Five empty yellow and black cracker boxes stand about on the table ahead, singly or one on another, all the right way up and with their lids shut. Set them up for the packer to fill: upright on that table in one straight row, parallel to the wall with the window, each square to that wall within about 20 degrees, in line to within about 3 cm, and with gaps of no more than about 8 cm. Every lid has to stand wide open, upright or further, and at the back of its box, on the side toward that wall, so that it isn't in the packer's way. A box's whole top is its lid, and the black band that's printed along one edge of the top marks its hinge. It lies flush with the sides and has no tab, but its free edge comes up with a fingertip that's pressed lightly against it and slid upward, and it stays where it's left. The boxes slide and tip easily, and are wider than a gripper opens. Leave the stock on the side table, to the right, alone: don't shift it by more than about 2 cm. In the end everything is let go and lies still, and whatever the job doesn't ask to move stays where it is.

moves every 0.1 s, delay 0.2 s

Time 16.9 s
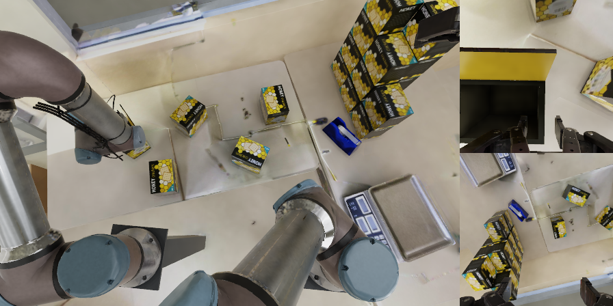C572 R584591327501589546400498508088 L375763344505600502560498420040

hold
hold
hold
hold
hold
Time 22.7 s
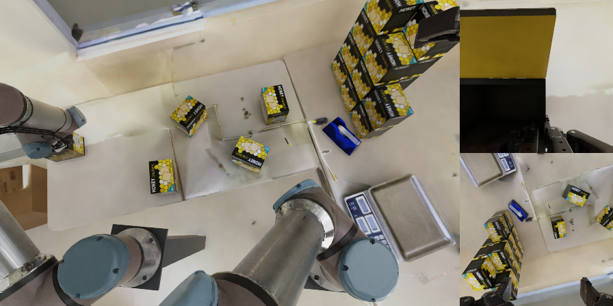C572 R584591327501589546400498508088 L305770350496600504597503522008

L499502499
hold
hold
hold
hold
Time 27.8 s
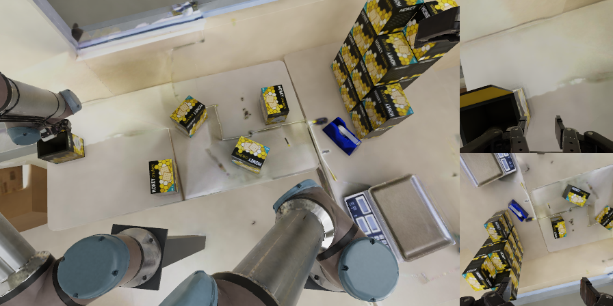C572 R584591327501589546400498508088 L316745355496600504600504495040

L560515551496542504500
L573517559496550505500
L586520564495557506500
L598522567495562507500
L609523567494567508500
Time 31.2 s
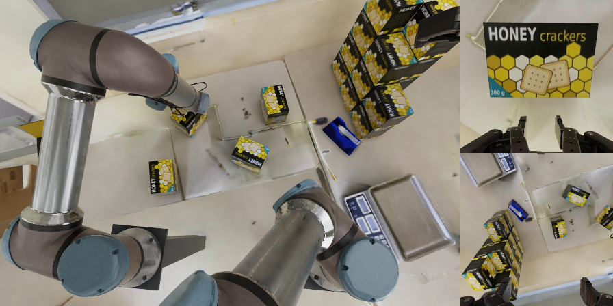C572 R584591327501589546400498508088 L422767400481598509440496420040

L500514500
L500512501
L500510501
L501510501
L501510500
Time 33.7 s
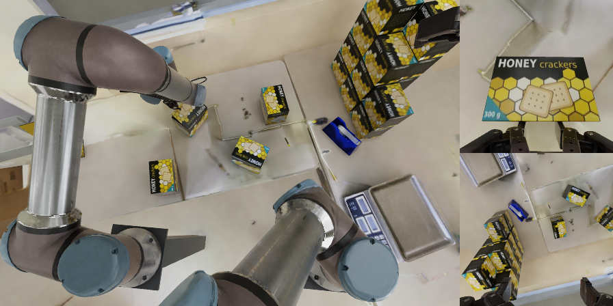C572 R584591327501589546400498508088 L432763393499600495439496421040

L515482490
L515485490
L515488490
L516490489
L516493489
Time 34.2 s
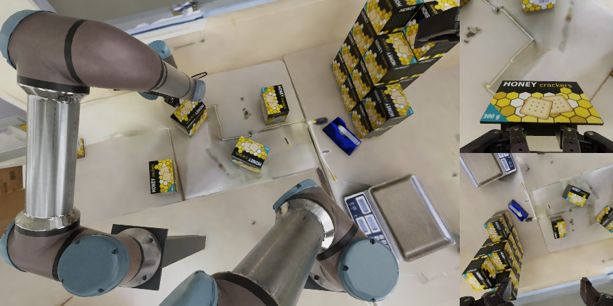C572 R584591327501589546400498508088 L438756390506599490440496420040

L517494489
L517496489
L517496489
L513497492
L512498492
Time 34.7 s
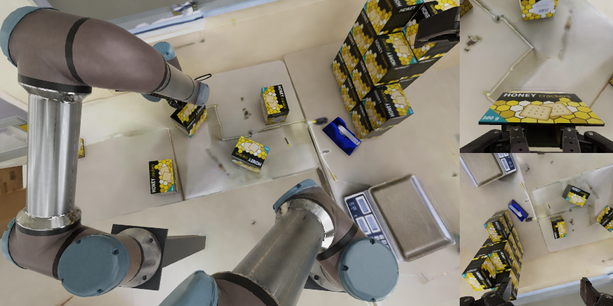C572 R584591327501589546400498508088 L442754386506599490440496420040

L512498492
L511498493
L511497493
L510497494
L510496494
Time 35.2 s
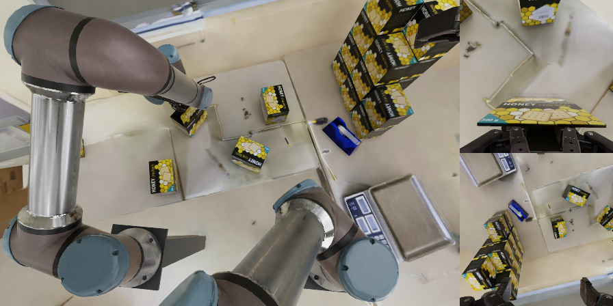C572 R584591327501589546400498508088 L446754383506599490440496420040

L508496495
L509493495
L510489494
L511486494
L512483493
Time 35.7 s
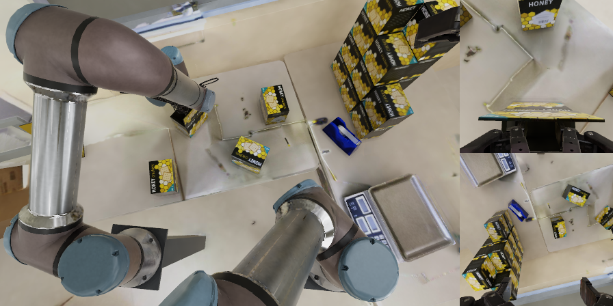C572 R584591327501589546400498508088 L449753381506599490440496420040

L509486495
L506490496
L504493498
L502496499
L501497500
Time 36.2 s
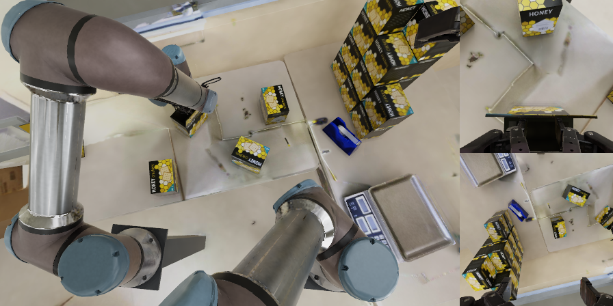C572 R584591327501589546400498508088 L451750379506599490440496420040

L501498500
hold
L500504508
L497517527502500501500
L492534551503500503500
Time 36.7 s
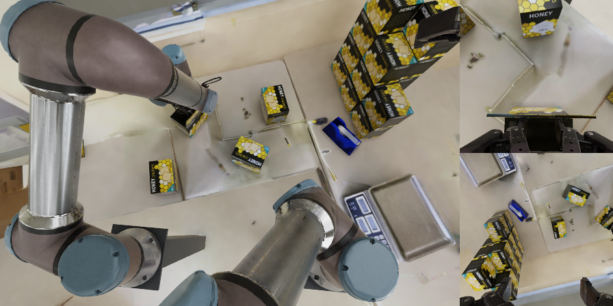C572 R584591327501589546400498508088 L452749379506599490440496420040

L486551568504501504500
L482558575504501505500
L482553565503500505500
L486539546502500504500
L490526527
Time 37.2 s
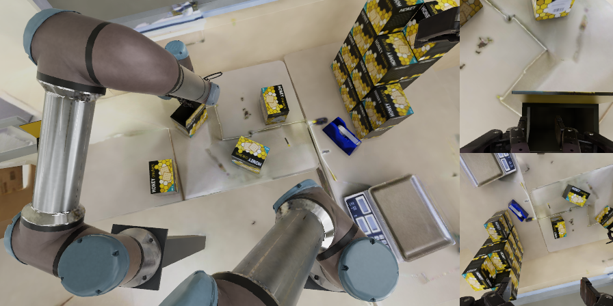C572 R584591327501589546400498508088 L450758394504600493440497420040

L493515514
L496509506
L497505503
L497504501
L498503500
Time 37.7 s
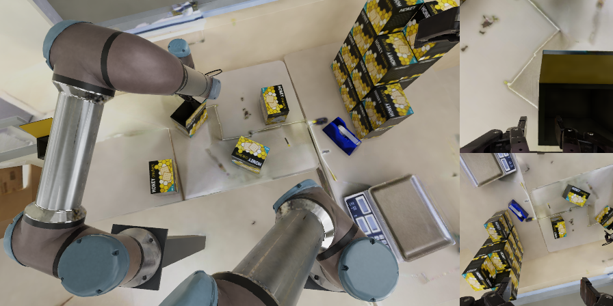C572 R584591327501589546400498508088 L448766403501600495440497420040

L498502500
hold
hold
hold
hold
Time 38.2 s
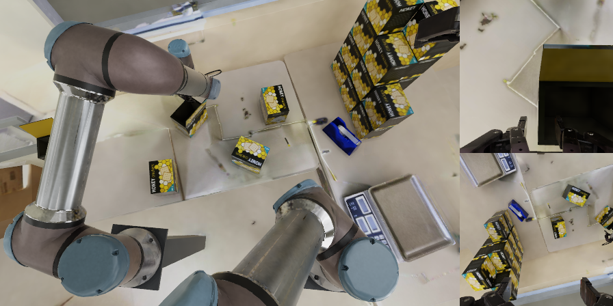C572 R584591327501589546400498508088 L447767403501600495440496420040

hold
L501504500
L501508501500501500500
L501513501
L501517501
L501516501
L501515500
L501513500
L501511500
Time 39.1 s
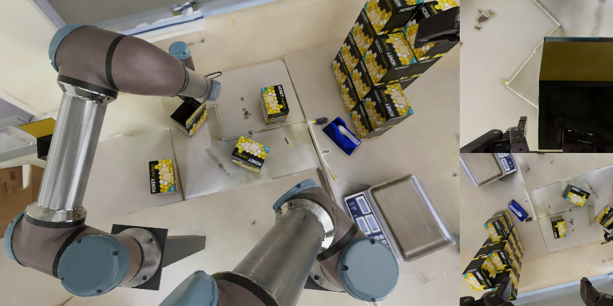C572 R584591327501589546400498508088 L447770403501600495439496421040

L501510500
L501509500
L501511500
L501513500
L501511500
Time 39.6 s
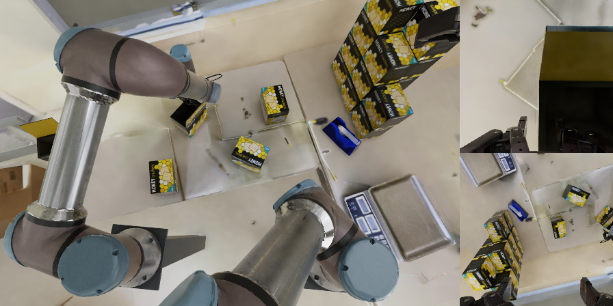C572 R584591327501589546400498508088 L447774403501600495439496421040

L501508500500500500460
L501504501500500500460
L501502501500500500460
L501500501
L501499500500500500470
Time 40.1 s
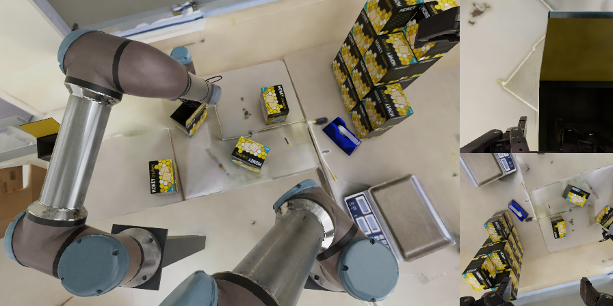C572 R584591327501589546400498508088 L447776403501600495439496421035

L501499500500500500485
L501498500500500500491
L501498500500500500492
L496485498500498500492
L492472497500495500492
L492472497500495500492
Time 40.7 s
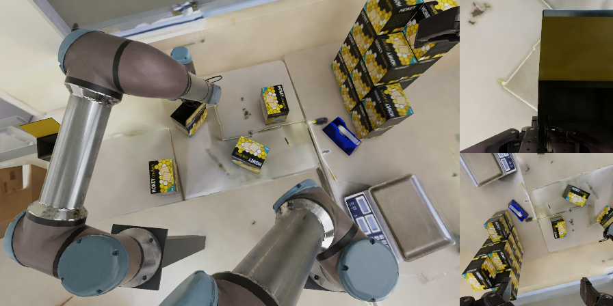C572 R584591327501589546400498508088 L447776403501600495439496421009

L493476499501495500492
L496485499500497500492
L498491500
L499494501
L499496501
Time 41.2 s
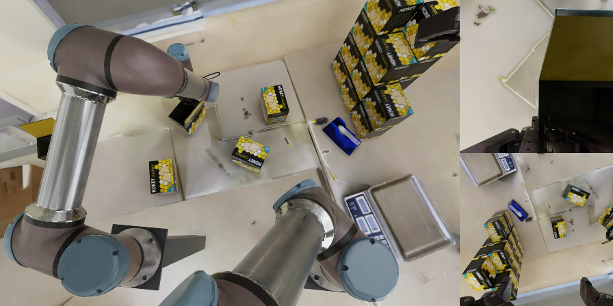C572 R584591327501589546400498508088 L445770402501600494442496418009

L499497501
hold
hold
hold
hold
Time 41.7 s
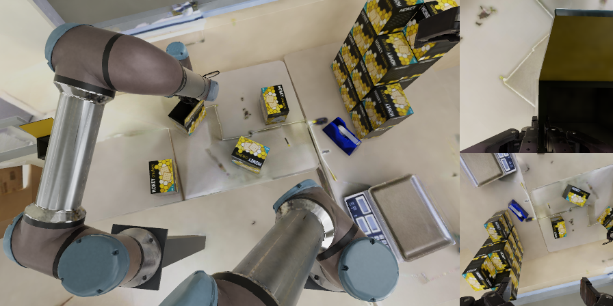C572 R584591327501589546400498508088 L445769402501600494443496418009

hold
L497501499501498500492
L485501498501494500492
L467502496501486500492
L444501492500477500492
L421501487500467500492
L400501479500457500492
L382501469500449500492
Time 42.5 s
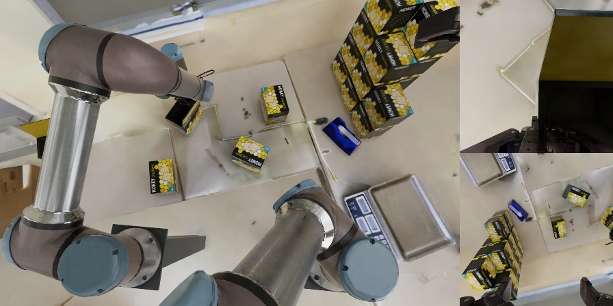C572 R584591327501589546400498508088 L438769401501600495452496413009

L369500458500441500492
L396500464500453500492
L391499455500448500492
L386499444500444500492
L409499454500455500492
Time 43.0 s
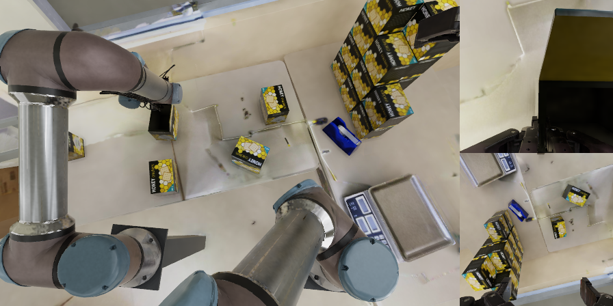C572 R584591327501589546400498508088 L405770393503600496500496400009

L399498441500448500492
L395497429500443499492
L416498441500454499492
L411497428500447499492
L410496417500443499492
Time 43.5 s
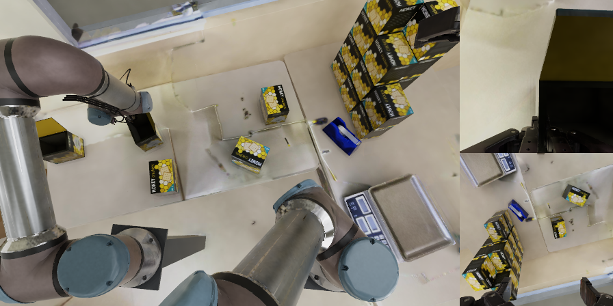C572 R584591327501589546400498508088 L374769377505600498551496414009

L407495404500437499492
L427495422500450499492
L432495418500449499492
L439494416500450498492
L442494412500449498492
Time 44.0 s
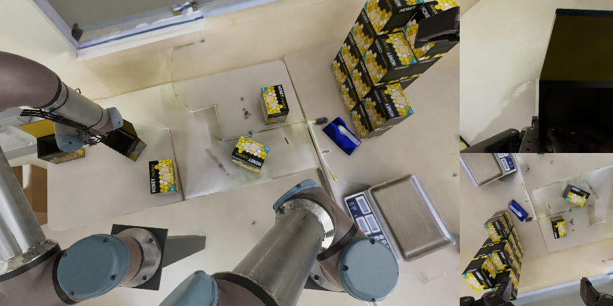C572 R584591327501589546400498508088 L349768356506600501587495452009

L447494413500450498492
L456494420500455498492
L466495433500462498492
L476496451500472499492
L485497468500482499492
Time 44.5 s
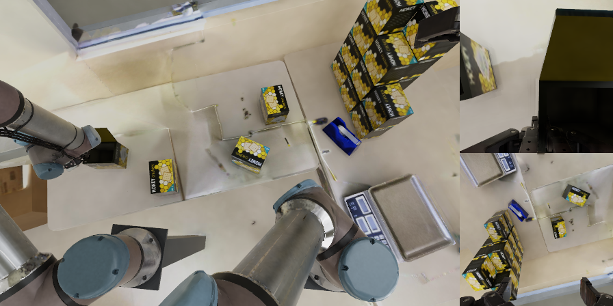C572 R584591327501589546400498508088 L330767329507600505600493505009

L492498482500490500492
L496499491500495500492
L498499496
hold
hold
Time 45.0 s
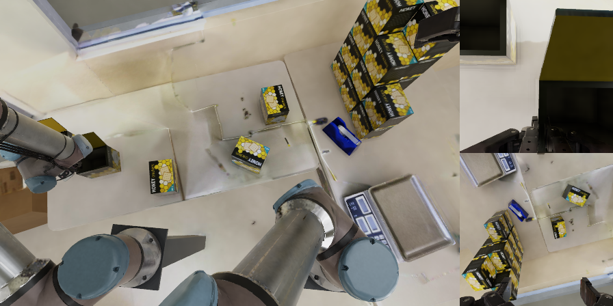C572 R584591327501589546400498508088 L325766319506600506597492524009

L496503510
L487510535
L477518568
L472525595
L472525607
L478521595
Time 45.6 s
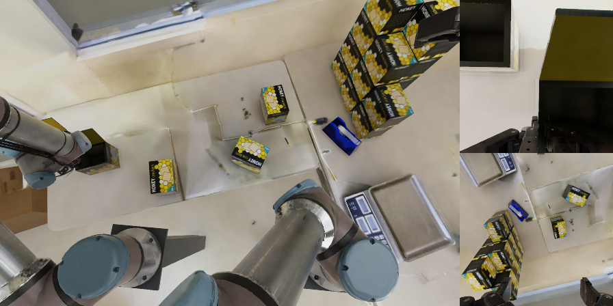C572 R584591327501589546400498508088 L323766323506600506597493525009

L486515569
L493509542
L497506523
L500504511
L501503505
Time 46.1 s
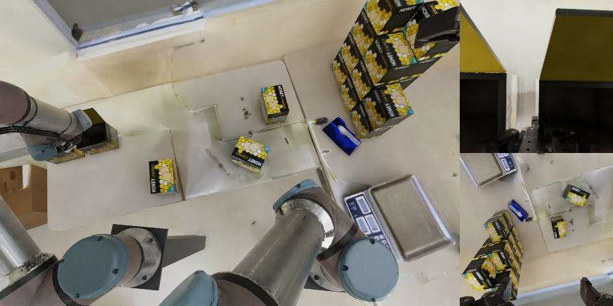C572 R584591327501589546400498508088 L316772351506600506597493525009

L501502502
L502502501
hold
hold
hold
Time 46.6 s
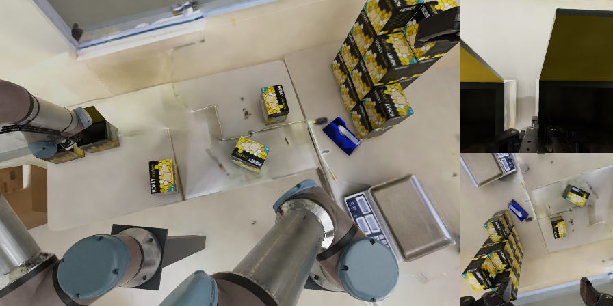C572 R584591327501589546400498508088 L316773353506600506597493525009

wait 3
L500504499
L501508499
L501508499500500500531
L500507500500500500531
L500504501500500500531
L499502501500500500531
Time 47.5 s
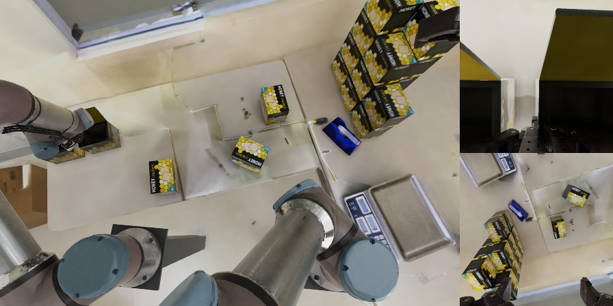C572 R584591327501589546400498508088 L316775352506600506597492525009

L499501501500500500525
L500501501500500500509
hold
hold
hold
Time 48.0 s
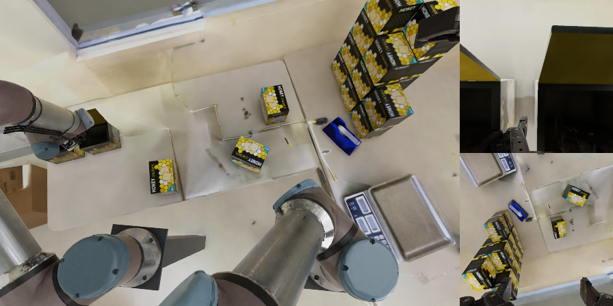C572 R584591327501589546400498508088 L316775352506600506597493525040

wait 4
L500488500
L500476500
L500461497500500500504
L500450495
L503441489500500500515
L504435483500500500515
L505431478500500500524
L506429475500500500522
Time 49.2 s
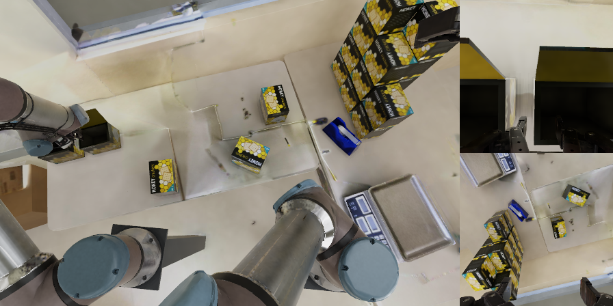C572 R584591327501589546400498508088 L317765351506600505597492525043

L507428473500500500527
L507428472500500500522
L507428472500500500527
L507428472500500500522
L505445478500500500517
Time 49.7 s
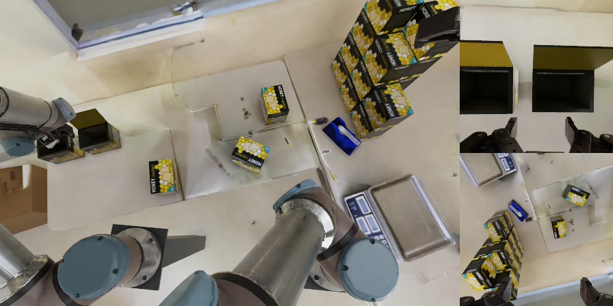C572 R584591327501589546400498508088 L319744344507600505597492525069

L503462485501500500511
L502478491501500500505
L501488495
L500494497
L500496498
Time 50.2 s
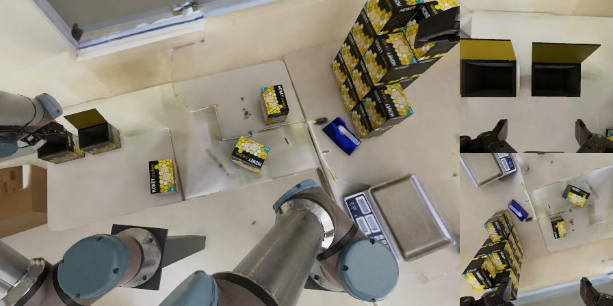C572 R584591327501589546400498508088 L320729339507600505597492524088

L499498499
hold
hold
hold
hold
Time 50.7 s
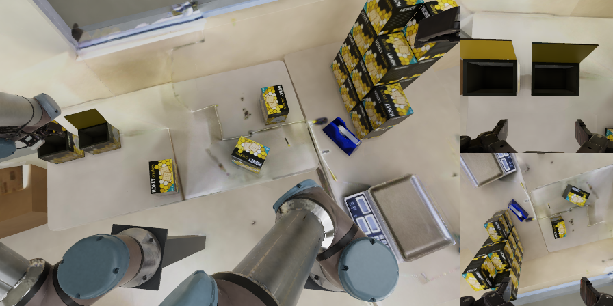C572 R584591327501589546400498508088 L320728338507600506597492524088

hold
R501501502
R504505507499501501500
R509512516
R515521528497502502500
R519532540496503503500
R521544553495504504500
R520558564494504505500
R516573575494505505500
R509588583493506505500
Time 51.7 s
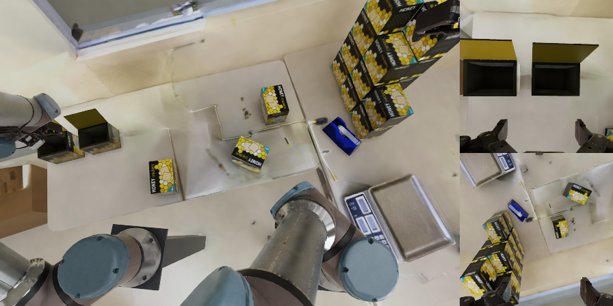C572 R589598336500590544401495510088 L320728338507600506597492524088

R499604589492507504500
R495585569494505503500
R485597570493506503500
R473610569493506502500
R475590554495505502500
